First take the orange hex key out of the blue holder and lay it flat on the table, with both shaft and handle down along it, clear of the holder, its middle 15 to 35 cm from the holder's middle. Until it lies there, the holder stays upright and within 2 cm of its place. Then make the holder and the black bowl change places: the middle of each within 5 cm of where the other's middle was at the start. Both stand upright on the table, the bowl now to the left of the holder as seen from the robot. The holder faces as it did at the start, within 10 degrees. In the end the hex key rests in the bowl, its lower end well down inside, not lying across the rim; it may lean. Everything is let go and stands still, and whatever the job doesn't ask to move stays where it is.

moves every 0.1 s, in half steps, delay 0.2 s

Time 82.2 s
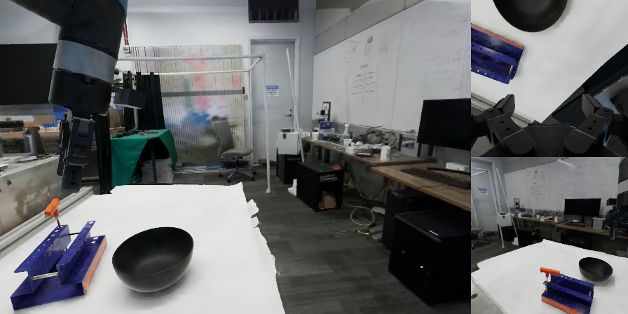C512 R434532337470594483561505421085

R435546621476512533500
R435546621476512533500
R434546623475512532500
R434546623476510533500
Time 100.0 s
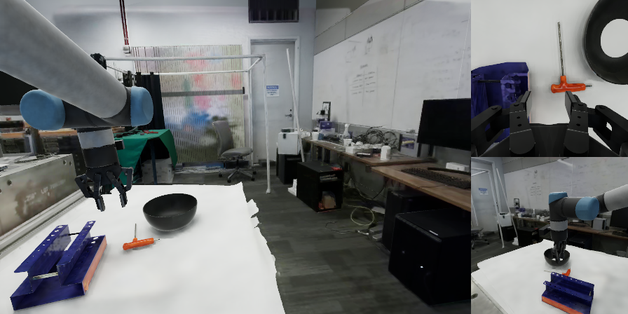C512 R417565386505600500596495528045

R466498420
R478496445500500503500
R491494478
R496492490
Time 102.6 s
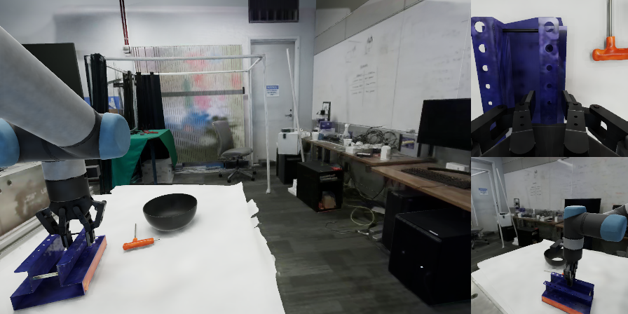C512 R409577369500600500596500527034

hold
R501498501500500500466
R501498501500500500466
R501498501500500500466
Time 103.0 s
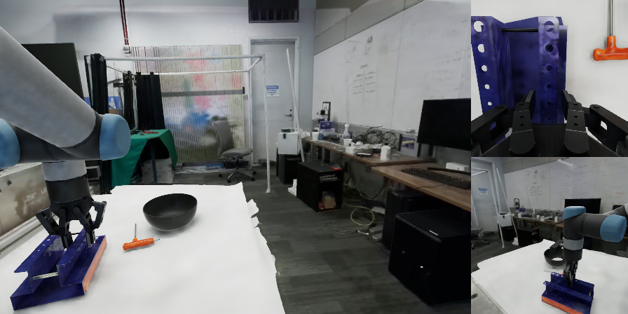C512 R409577369500600500596500527034

R499498501500500500480
R499498501500500500480
R500498500500500500480
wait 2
R500486500
R501476501
R521456498
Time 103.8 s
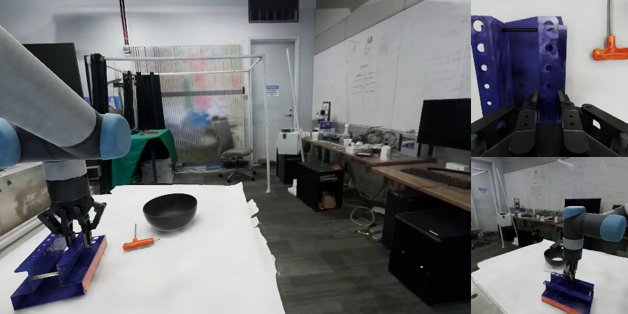C512 R410577369500600499596500527020

R541446498
R582444493
R609454491
R636470487
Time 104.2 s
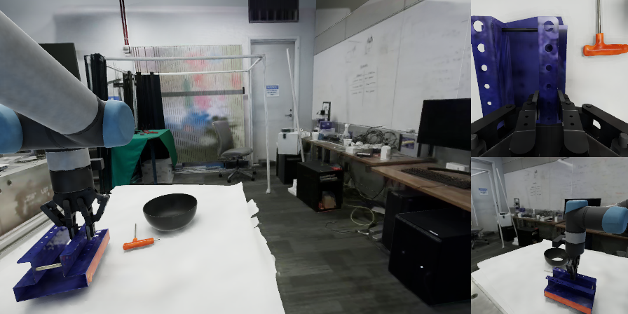C512 R416570368500600499596501527020

R638484484
R641494481
R641496481
R628514482
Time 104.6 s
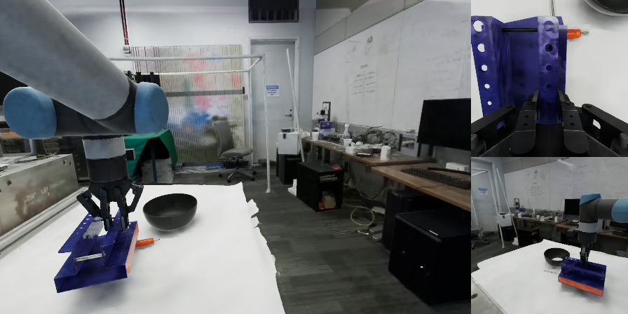C512 R440567366500600499596500527020

R614532486
R576546488
R551548491
R518540493
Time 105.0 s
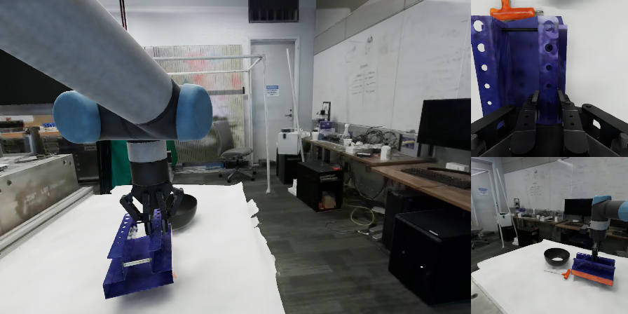C512 R461570364500600500596500527020

R507532496
R499518496
R499510496
R497506494
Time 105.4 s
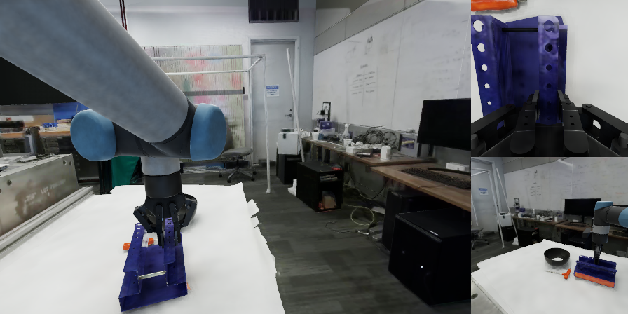C512 R464576364500600500596500527020

R497504494
R497504494
R499504496
hold
hold
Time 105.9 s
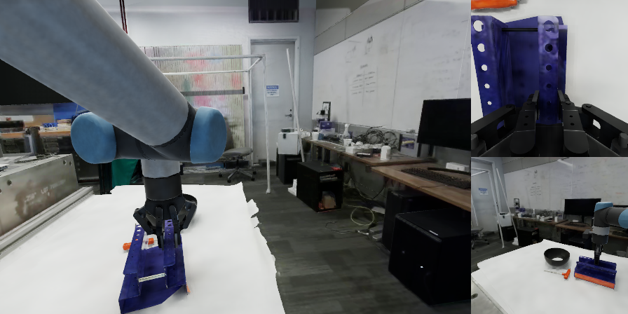C512 R464576363500600500596500527020

hold
R500500500500498500528
R500500500501498499528
R500498500501500499528
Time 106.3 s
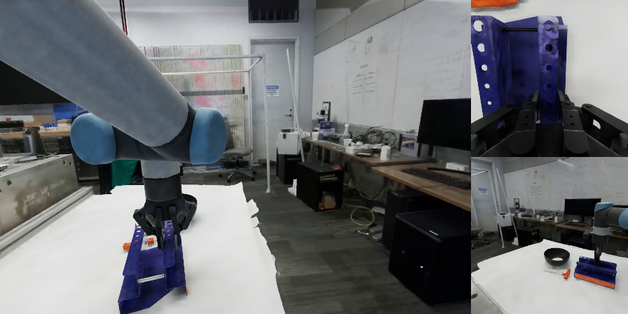C512 R464577363500600500596500527020

R500498500500500500520
R499484499500500500508
R500468500
R502452510
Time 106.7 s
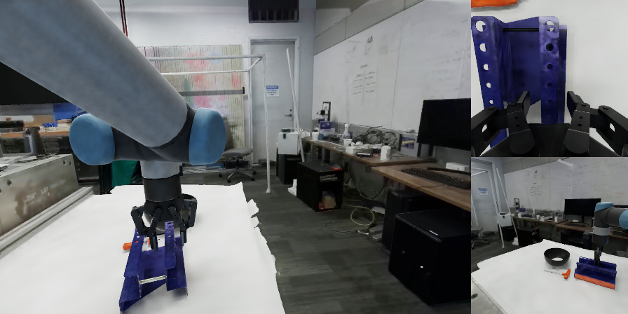C512 R463576363500600499596500528048

R503444523
R507448559500500503500
R510456590500500506500
R512468626499500507500
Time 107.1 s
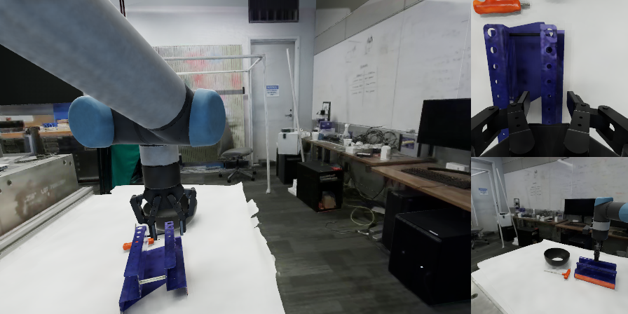C512 R464568366500600499596500527048

R512476637497500509500
R512486645497500509494
R512494645497500509494
R512506645499500507493
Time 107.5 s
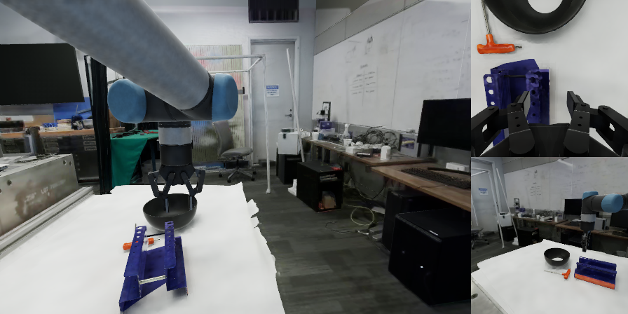C512 R466563389494600498596506527048

R512512645497500509500
R511522636497500509500
R510524627497500509500
R506522592
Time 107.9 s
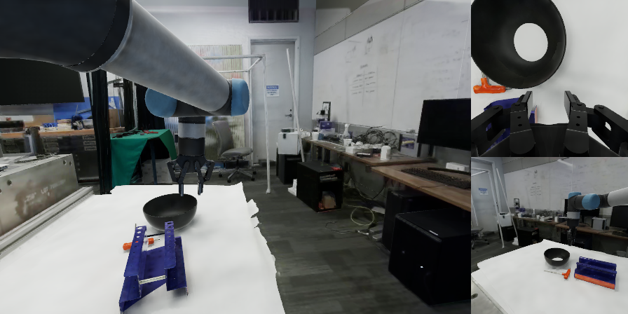C512 R469564415489599497596511527041

R504518565
R499512527
R499508513
R497504503
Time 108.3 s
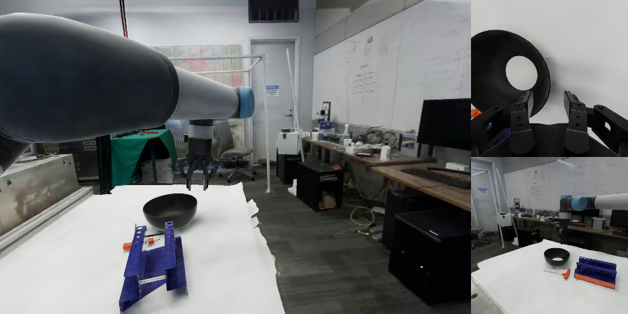C512 R470567428487599496595513527041

hold
hold
hold
hold
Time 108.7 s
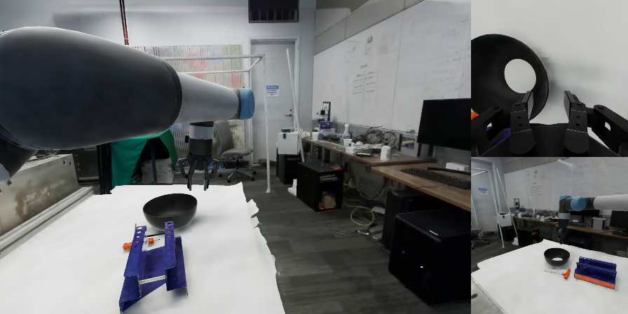C512 R470567428487599496595513527041

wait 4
R497516500
R496532499
R491556497
R489570497
R489562497
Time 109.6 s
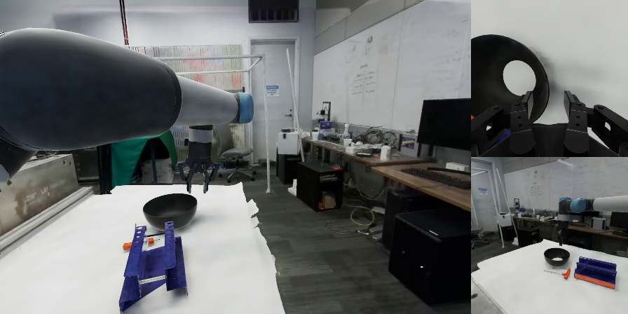C512 R469571428487599496595513527041

R493546496
R496522496499500501477
R499514496499500501477
R499506496499500501478
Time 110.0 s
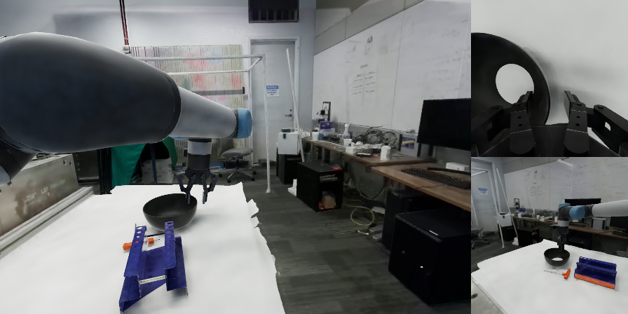C512 R468580428487599497595513527040

R500504497499500501493
R500504497
R500504497
hold
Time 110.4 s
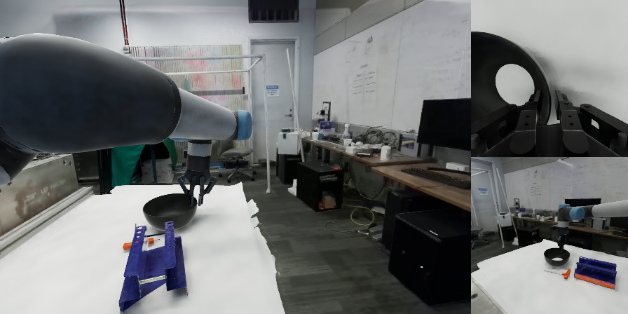C512 R467580428487599496595514527018

hold
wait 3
R501498499500500500482
R501498499500500500482
R501498499500500500482
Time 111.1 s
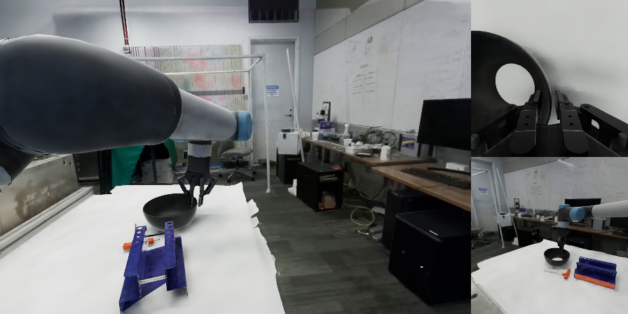C512 R467580428486599496595514527018

R500496500500500500495
R500496500500500500494
R500498500500500500494
R501498501
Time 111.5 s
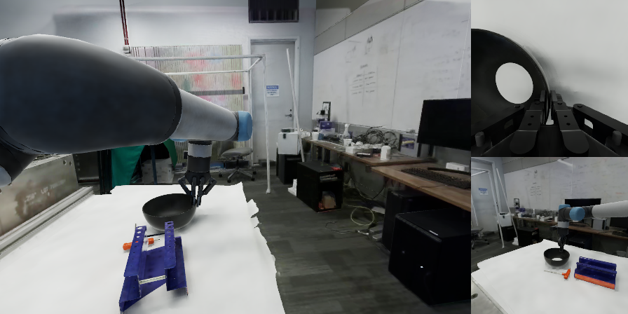C512 R467581427486599496595514527006

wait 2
R501486501
R500476500
R489458489
R477446478
R450446460
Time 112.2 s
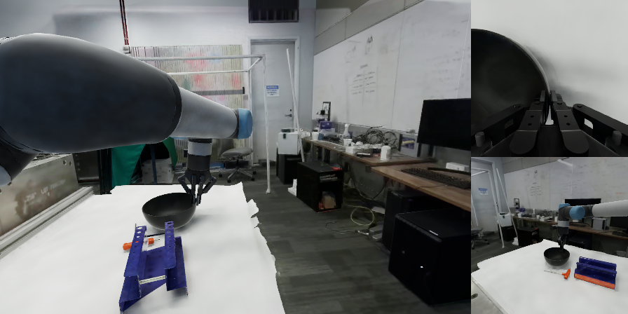C512 R467578427486599495595515527005

R429456450
R401476435
R390486430
R386496417
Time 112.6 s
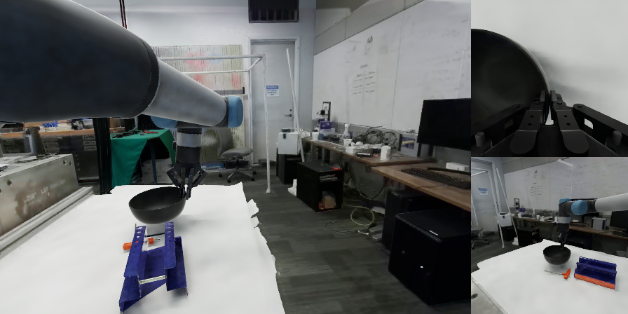C512 R457570419486599496595514527005

R391496411
R405496400
R412496392
R426498384
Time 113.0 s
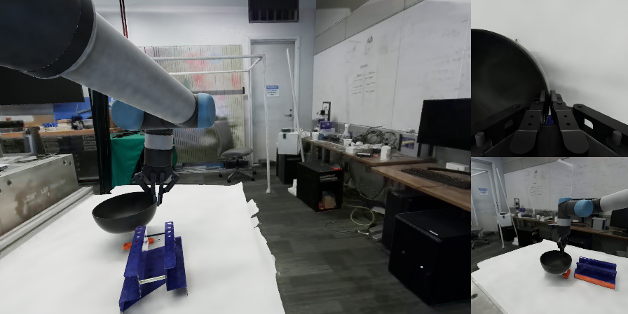C512 R438570403486599496595514527005

R432500378
R442516391
R443532406
R458546440
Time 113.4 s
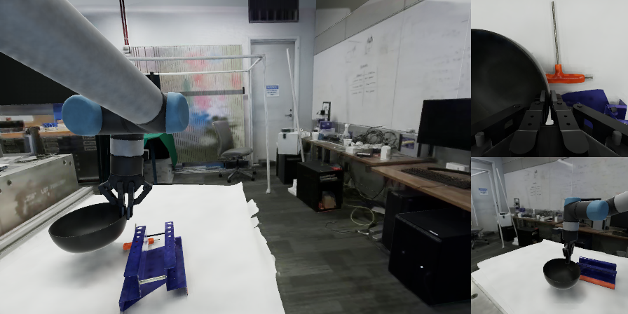C512 R427570382486599496595514527005

R470548462
R484538488
R490530493
R494516497
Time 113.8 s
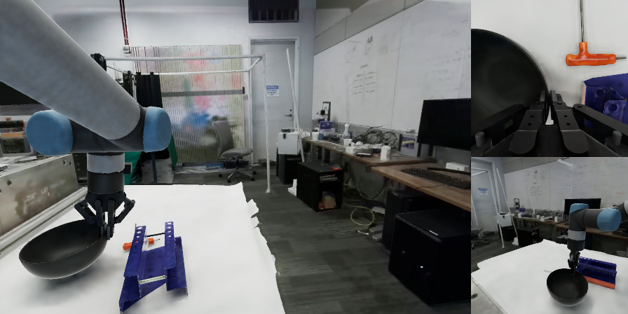C512 R421578374487599496595514527005

R496512496
R494508497
R494508497
R494506497
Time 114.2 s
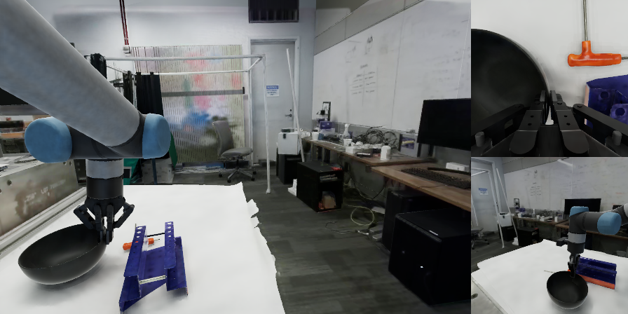C512 R421579374487599496595514527005

R494506497
R497506497
R499504499
hold
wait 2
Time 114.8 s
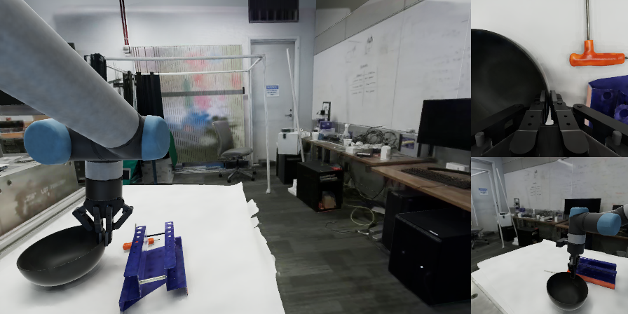C512 R421580374486599496595514527005

R500500500500500500533
R500500500500500500533
R500500500500500500533
R500500500500500500522
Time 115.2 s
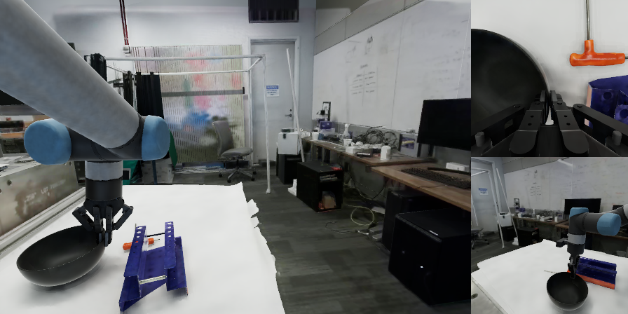C512 R421580374486599496595514527017

R501484501500500500509
R504468501
R509444511501500499500
R513428521503500497500
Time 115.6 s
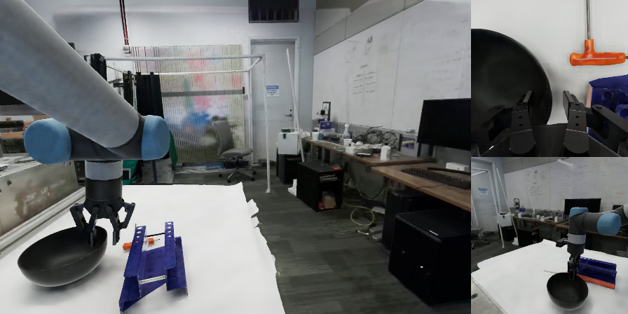C512 R421578373486599495595514527038

R518420548504500493500
R524420565504500490500
R527460584505500489500
R528498586505500489500
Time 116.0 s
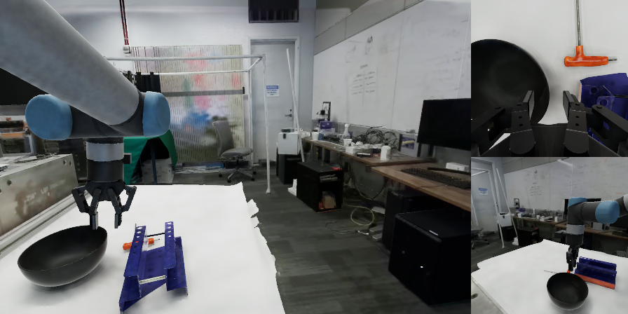C512 R423566380490599496596511527038

R522556575505500489505
R518582562505500486505
R511578541504500490506
R509554528503500491500
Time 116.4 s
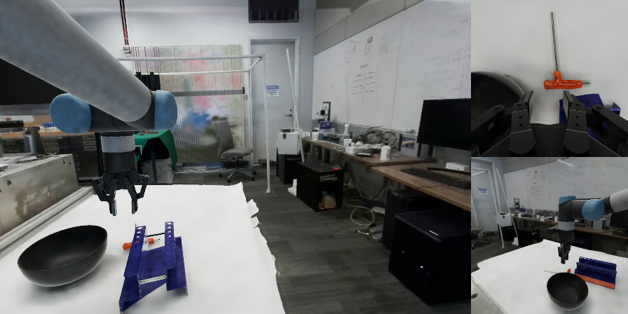C512 R427570392496600498596505528040

R506520514
R504506510
R500496506
R500494506
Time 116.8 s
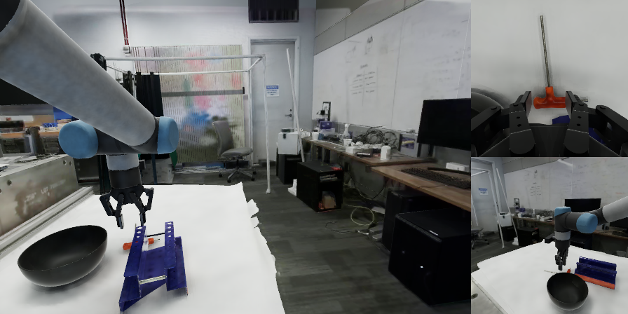C512 R428580396500600499596500528044

R500494506
R501494504
R500496503
hold
hold
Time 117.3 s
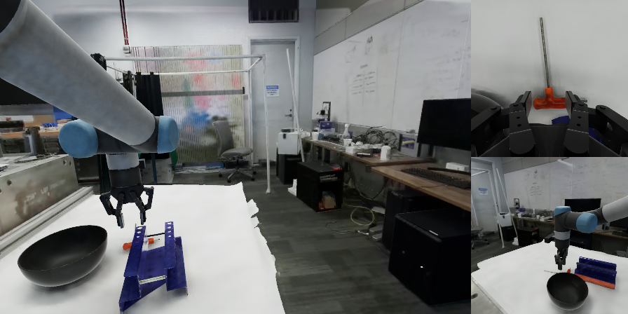C512 R428580396500600500596500528044

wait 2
R501514499
R501528496
R503550494500498500492
R503562491499498501492
R504558493499498501492
R504546493
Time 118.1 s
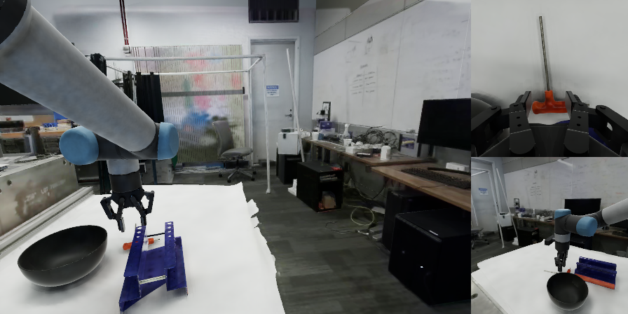C512 R428586396500600501596499529037

R503526494497500500490
R501516493497500500490
R503506494497500500464
R501504496500500500473
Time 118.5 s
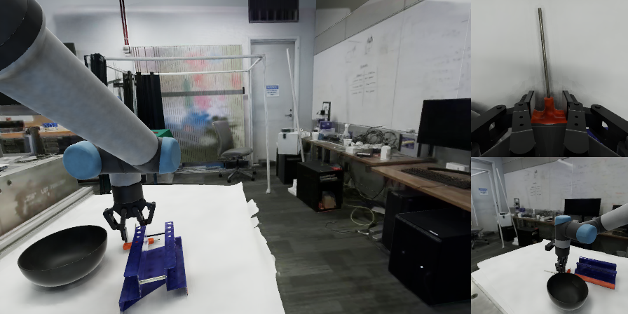C512 R428591396500600500596500529027

R501504496500500500474
R501504496500500500487
R501504496499500501487
R501504496499500501487
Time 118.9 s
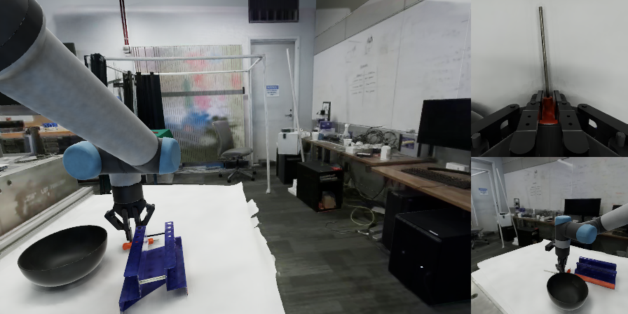C512 R428591396500600501596500529013

R501504496
R501504496
R501504496
R501504496
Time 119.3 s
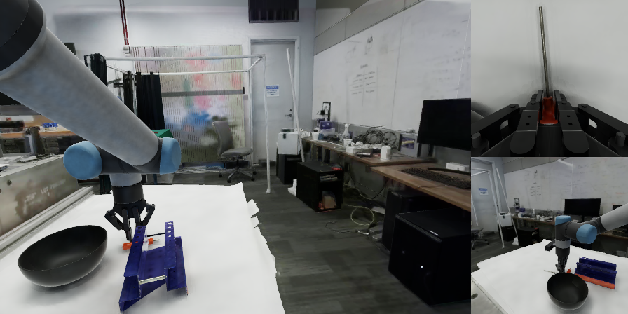C512 R428591396500600500596500529013

R500492500
R496480504
R490450502496500499490
R486422497494500497490
R479392482489500495490
R473378468486500495490
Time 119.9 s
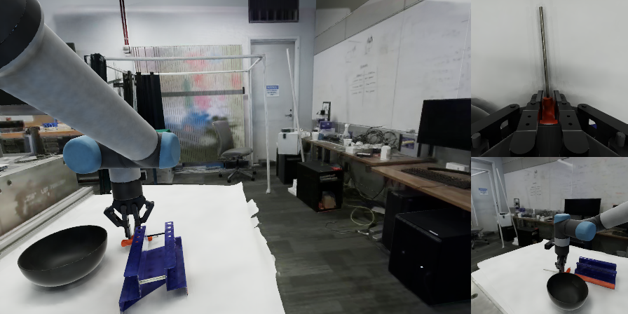C512 R427585396500600497596500529013

R461382445483500495490
R455392431483500495490
R442424413482500493490
R435444403482500493490
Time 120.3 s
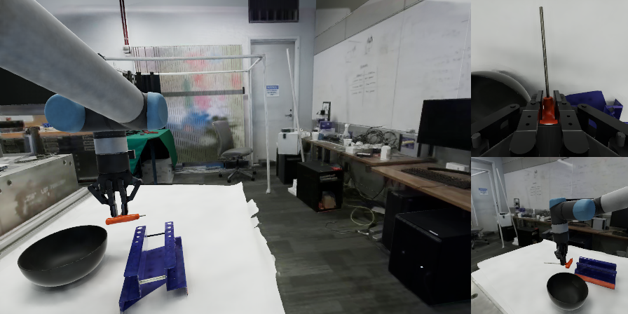C512 R421566387504599486596501529013

R428472394483500495490
R429484389483500495490
R436506399486500495490
R443516409486500495490
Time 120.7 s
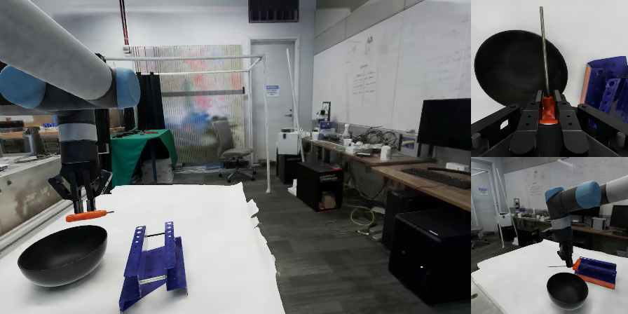C512 R409560369507596474596500529013

R461522437490500496490
R472518457493500499490
R488508480
R494502489
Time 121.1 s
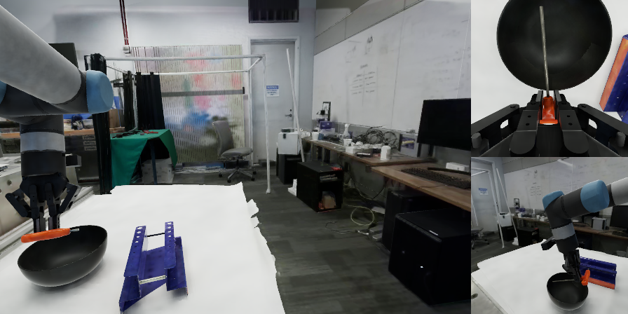C512 R402563356510594467596500529013

R497496497
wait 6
R501510501
R500520503
R500542506
R499558507
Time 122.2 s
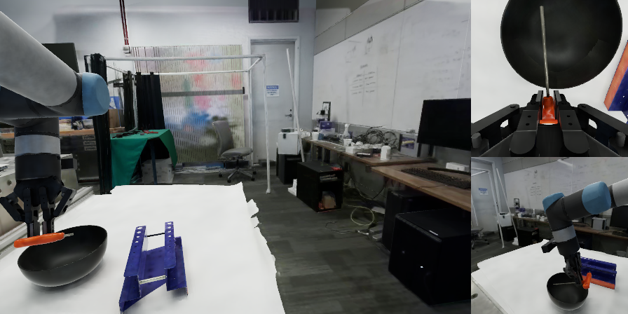C512 R401564355510594467596500529013

R499560507
R499548504
R500534500
R501530499
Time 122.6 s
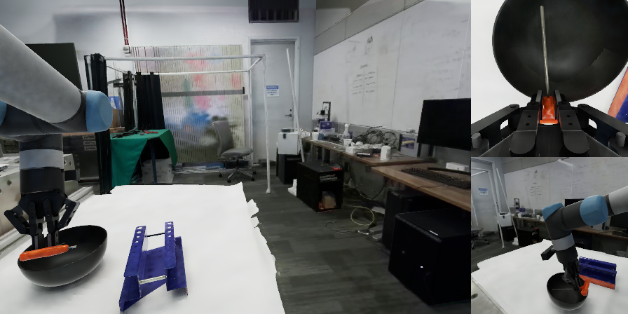C512 R401573356510594468596500529013

R500520500
R500514500
R500508500
R500506500
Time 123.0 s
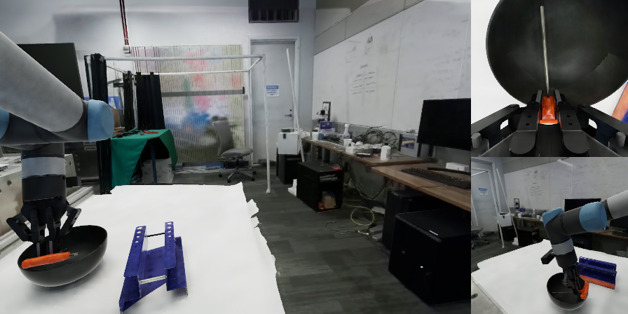C512 R400576356510594468596500529013

R501506501
R501506501
hold
hold
hold
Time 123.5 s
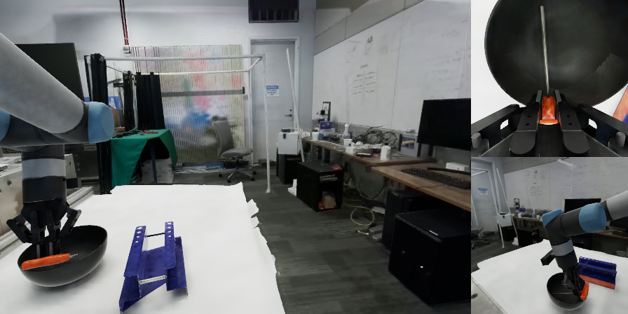C512 R400576356510594467596500529013

hold
R501498501500500500523
R501498501500500500523
R500498500500500500523
R501498501501500499514
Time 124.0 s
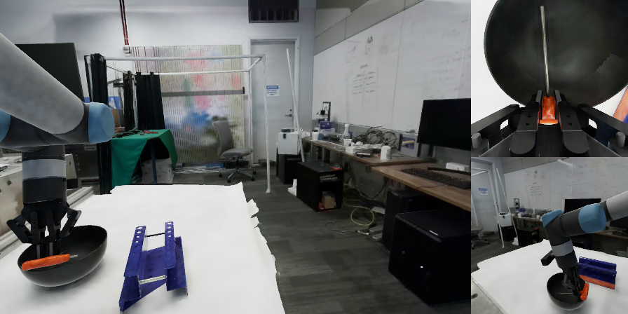C512 R400576356510594467596500529022

R500486506
R497474509
R493438516500500500515
R490412519500500500515
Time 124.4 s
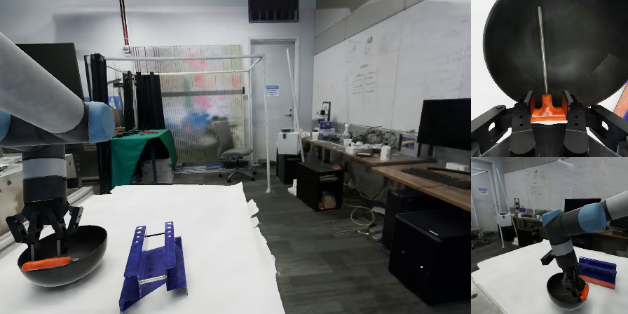C512 R401575357510594467596500529036

R492388520500500500540
R492388514501500501528
R494412509501500501534
R494438506503500500522
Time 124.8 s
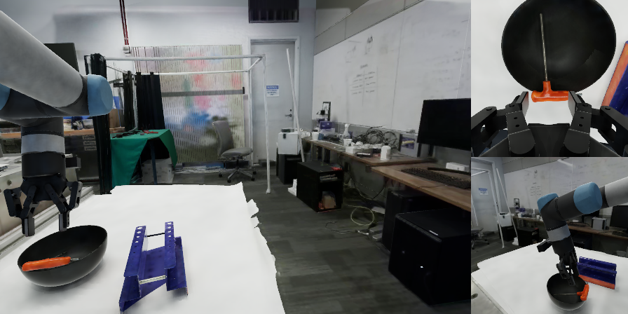C512 R400559360510594466596500528063

R496470501501500499510
R497482500
R497492497
R499492499
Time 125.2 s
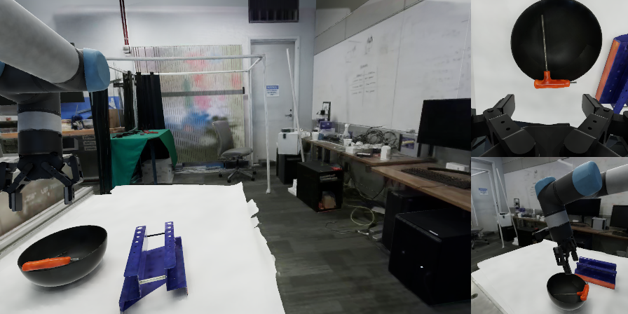C512 R400552361510594467596500528085

R499492499
R499494499
hold
hold
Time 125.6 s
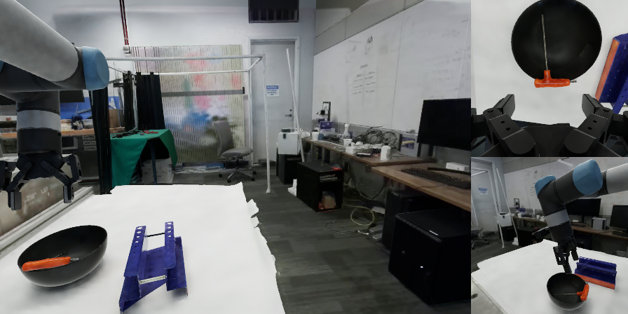C512 R399551361510594467596499528085

hold
hold
hold
hold
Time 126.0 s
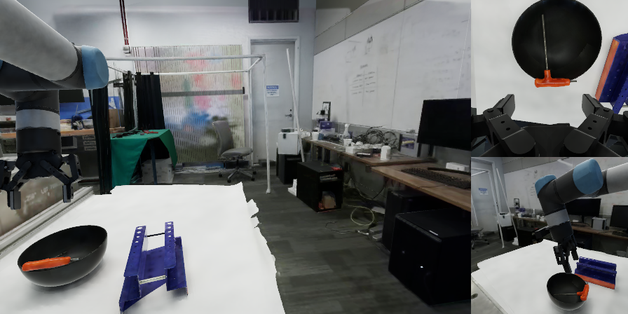C512 R399551361510594467596499528085

hold
hold
hold
hold
